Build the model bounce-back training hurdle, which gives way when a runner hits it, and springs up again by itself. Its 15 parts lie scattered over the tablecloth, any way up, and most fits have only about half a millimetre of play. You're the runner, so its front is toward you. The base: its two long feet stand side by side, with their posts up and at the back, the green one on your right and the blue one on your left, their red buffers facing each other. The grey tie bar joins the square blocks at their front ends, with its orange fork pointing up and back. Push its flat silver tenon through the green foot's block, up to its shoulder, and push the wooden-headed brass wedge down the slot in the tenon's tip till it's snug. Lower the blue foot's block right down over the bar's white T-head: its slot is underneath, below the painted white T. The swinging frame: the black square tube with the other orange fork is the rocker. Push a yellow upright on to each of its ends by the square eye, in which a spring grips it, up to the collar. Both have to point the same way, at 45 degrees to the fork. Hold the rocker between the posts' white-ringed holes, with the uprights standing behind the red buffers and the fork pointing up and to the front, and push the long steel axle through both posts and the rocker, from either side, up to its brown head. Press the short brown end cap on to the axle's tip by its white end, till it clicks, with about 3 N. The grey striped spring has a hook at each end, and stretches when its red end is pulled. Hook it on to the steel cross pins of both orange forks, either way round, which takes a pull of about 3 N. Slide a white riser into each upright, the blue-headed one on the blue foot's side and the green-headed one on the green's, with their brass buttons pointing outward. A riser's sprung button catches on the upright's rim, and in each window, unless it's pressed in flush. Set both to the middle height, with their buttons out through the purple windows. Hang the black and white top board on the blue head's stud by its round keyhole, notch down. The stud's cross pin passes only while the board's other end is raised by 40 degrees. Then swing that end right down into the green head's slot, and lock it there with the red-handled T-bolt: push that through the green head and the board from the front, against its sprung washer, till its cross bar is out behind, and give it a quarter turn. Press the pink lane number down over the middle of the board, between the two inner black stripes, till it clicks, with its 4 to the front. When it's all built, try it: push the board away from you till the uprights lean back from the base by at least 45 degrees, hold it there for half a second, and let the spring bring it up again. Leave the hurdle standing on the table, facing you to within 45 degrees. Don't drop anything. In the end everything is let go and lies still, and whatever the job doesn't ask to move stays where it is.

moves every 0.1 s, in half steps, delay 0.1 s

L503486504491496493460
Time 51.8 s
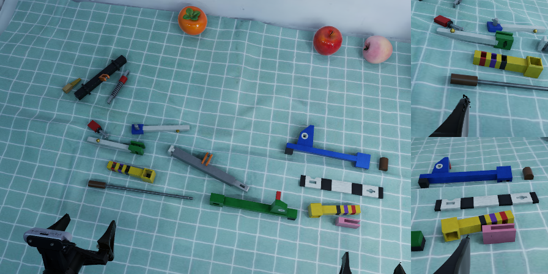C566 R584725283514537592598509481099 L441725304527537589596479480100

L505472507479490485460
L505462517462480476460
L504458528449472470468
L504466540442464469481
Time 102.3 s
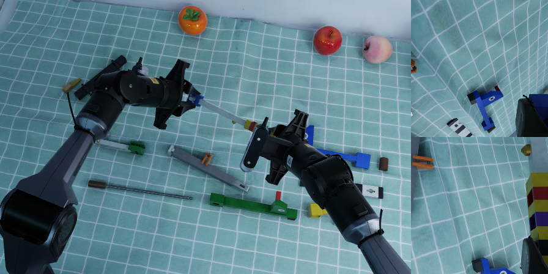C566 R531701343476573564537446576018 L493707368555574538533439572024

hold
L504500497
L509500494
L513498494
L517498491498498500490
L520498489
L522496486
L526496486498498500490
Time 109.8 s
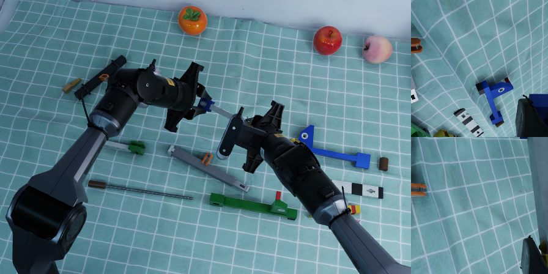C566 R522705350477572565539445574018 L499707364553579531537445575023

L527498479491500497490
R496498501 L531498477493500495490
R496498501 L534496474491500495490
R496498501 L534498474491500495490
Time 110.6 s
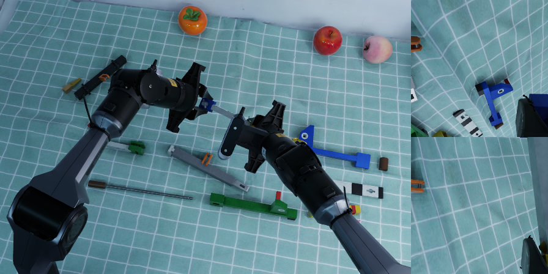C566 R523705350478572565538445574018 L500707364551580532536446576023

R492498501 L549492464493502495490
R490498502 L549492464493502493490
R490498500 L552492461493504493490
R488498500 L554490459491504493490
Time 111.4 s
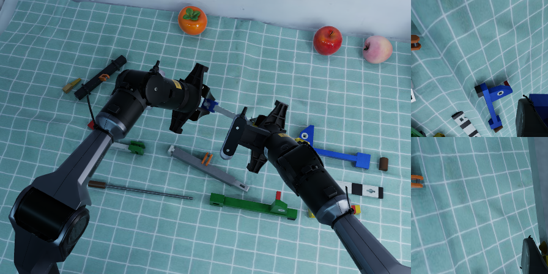C566 R524705350479573565538445574018 L501707364550580533536446576023

R484496501 L550492459490506491490
R482496501 L550492459490506491490
R484496501 L550492459490506491490
R482496501 L550492459490506491490
R482496501 L550490459490506491490
R482496501 L545492462493504493490
R482496501 L539492465493504493490
R482498501 L533492468493504495490
R482496501 L530492471493504495490
R482496501 L524492472493502495490
R482496501 L524492472493502495490
R482496501 L520494474495502497490
R484496501 L515494477
R484496501 L511494482496502499490
R484498503 L508494485
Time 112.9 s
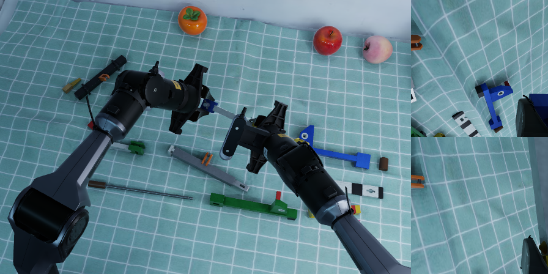C566 R524705350479573565538445574018 L501707364549580534536446576023

R486498502 L504494487498500500490
R488498502 L502496488
R492498501 L500496490
R496498501 L499498492498500500490
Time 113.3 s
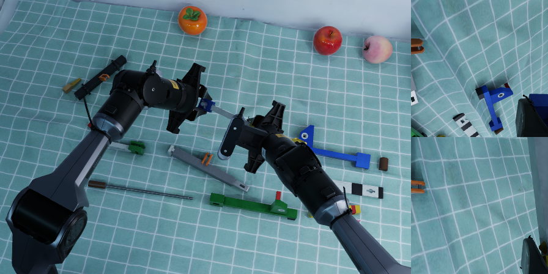C566 R522705350478572566538445574018 L499707364549580534536446576023

L497500494
L493500497498498502490
L490500500
L492500499
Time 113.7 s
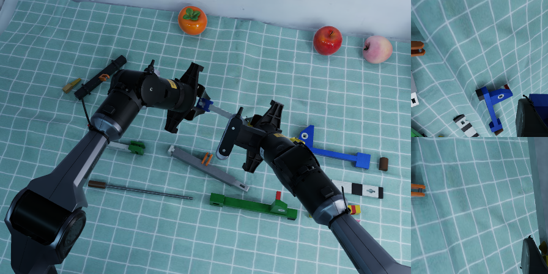C566 R521704351477572566538444574018 L498706364548581535536446576023

R504502499 L495502497
R504500499 L497502496
R504500499 L497502496
R504500499 L497502496
R504502499 L497502496
R504502499 L497502496
R504500499 L497502496
R504500499
R504502499
R504500499
R504500499
R504500499
R504500499
R504502499
R504502499
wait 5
R502500500500500500517
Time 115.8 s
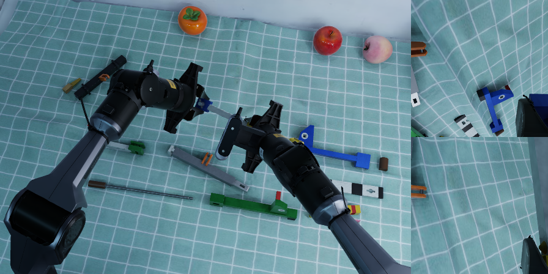C566 R521704350477572566538445574018 L498706364548581534536446576023

R502500500500500500517
R502500500500500500513
R502504502 L501496504506502501490
R500506502 L501494506506502501490
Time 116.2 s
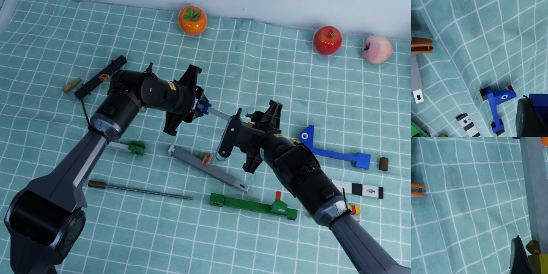C566 R521704350476571566536443574033 L497707363547582533535449579023

R500504500 L501494506506502501490
R496502501487502508500 L503492506506502499490
R490500500476500512500 L503494506506502499490
R492500501480500511500 L503494504
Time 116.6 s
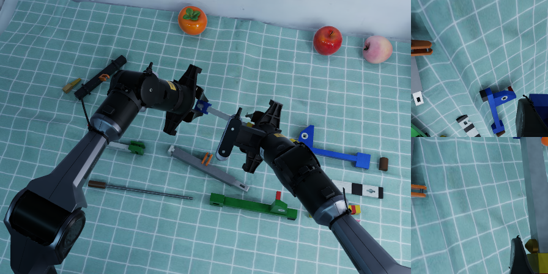C566 R520703350475572565537445575033 L497707363547582533536448578023

R498504500485500507500 L502496502
R502506500492500503500
R504508501
R502506502
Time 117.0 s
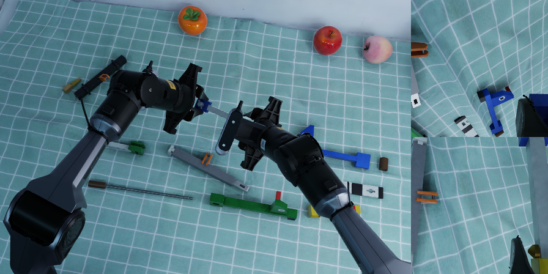C566 R519703350472575560538452579033 L497707364547581535536447577023

R502506502
R502504502
hold
hold
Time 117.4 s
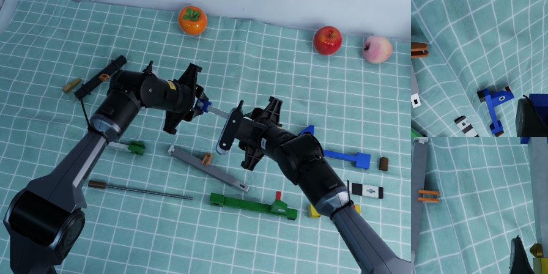C566 R520704350472576559539453579033 L497707364547581535536447577023

hold
hold
R502504500495502507500
R502508500490502514500
R502508500492502511500
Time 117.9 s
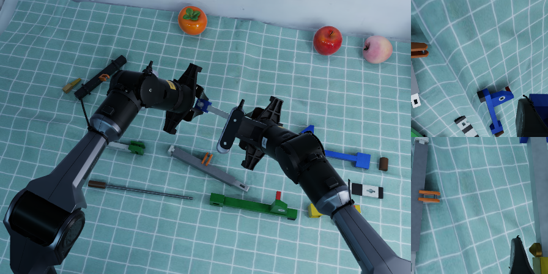C566 R520704350471576558540455580033 L497707364547581535536447577023

R500504500495500507500
hold
hold
hold
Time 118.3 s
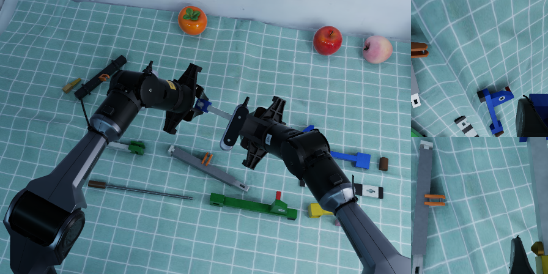C566 R520705350468577556543459581033 L497707364547581535536447577023

R500500500500500500466
R500500500500500500466
R500500500500500500481
R500500500500500500482
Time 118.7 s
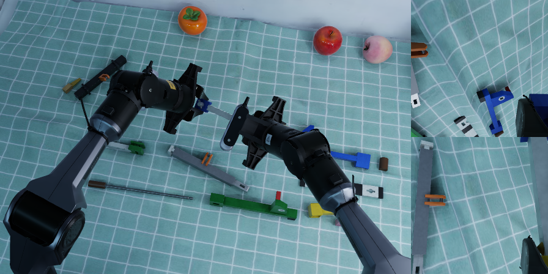C566 R520705350468577556542459581018 L497707364547581535536446577023

R500500500500500500483
R500500500500500500482
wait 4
L506502497492502501490
L509504494487504504490
L509504494487504504490
L511506492485504505490
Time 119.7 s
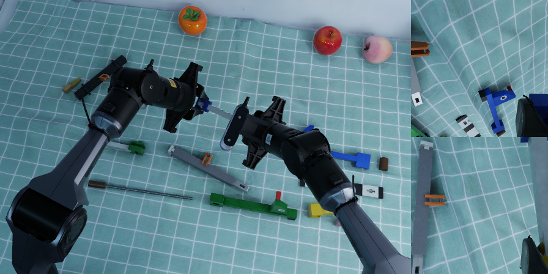C566 R520705350468577556542459581018 L498707364547582532537449578023

L515506490480504503490
L518504487484502503490
L521500482490502502490
R496500499 L519500483494500499490
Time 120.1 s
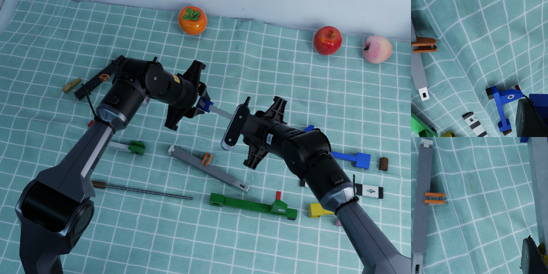C566 R521705350468577555543459581018 L498707364545585526539454580023

R496500499 L525498482494502499490
L529498481
L529498479
L533498476495502497490
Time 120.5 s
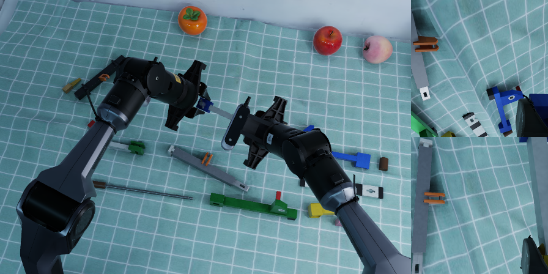C566 R521705350469577555543459581018 L498707364544586526539455580023

L539498475495502497490
L537496476495502497490
R496498501 L537496476495504497490
R496496501 L535496478495504495490
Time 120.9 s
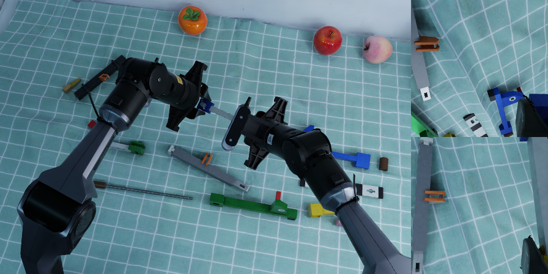C566 R521706350469578555543460581018 L499707363543586527539456581023

R496496501 L535496478495504495490
R496496501 L535496478495504495490
R496496501 L535496478495504495490
R494496501 L533496478495504495490
R494496501 L533496478495504495490
R494496501 L533496478495504495490
R494496501 L527498481495502495490
R494496501 L522498484495502495490
R494496501 L520498485495502495490
R494496501 L516500489
R494496501 L511500492497502496490
R494496501 L507500495
R494496501 L507500495
R494498501 L509498494
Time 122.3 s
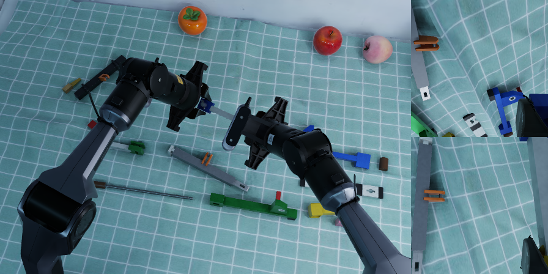C566 R521705350469577555543459581018 L499707363543586527539456581023

R496498501 L509500490
L506500489
L509504490
L511508492
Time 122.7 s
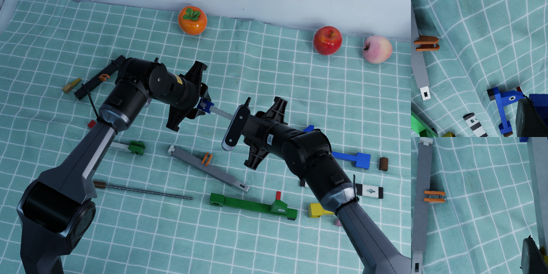C566 R521705350469577555542459581018 L499707363543586527539456581023

L513506494
L513504496
L512500496
L512496496
L511498494
L511500492
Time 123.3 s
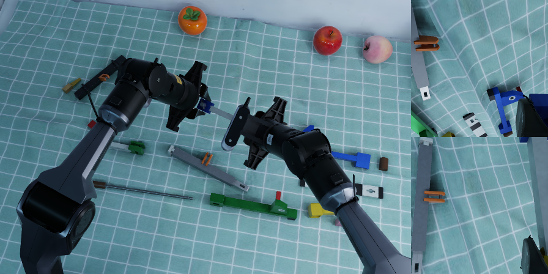C566 R521705350469577555542459581018 L499707363544586527539455581023

L511500492
L511500492
L511500492
L511500492
L511500492
L511500494
L509500494
L509500494
L513502492
L518502487495504497490
L516500487495504497490
L515498490
L514498488
L512500486
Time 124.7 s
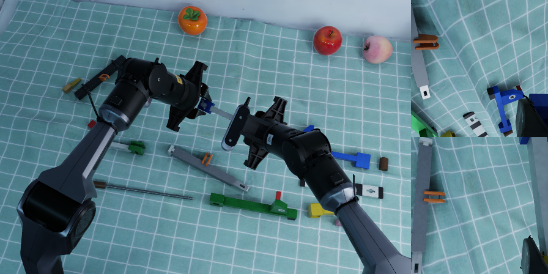C566 R521705350469577555542459581018 L499707363544586526539456581023

L512504486
L514508488
L515506490
L515504493
L515500493
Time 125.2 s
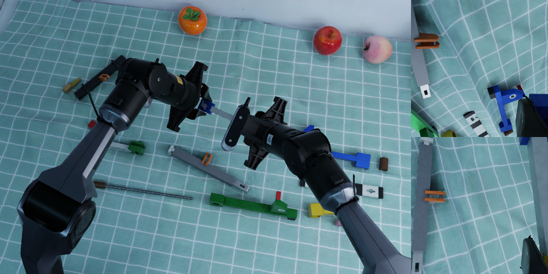C566 R521705350469577555542459581018 L499708363544586526539456581023

L513496494
L513498492
L513500490
L511498490
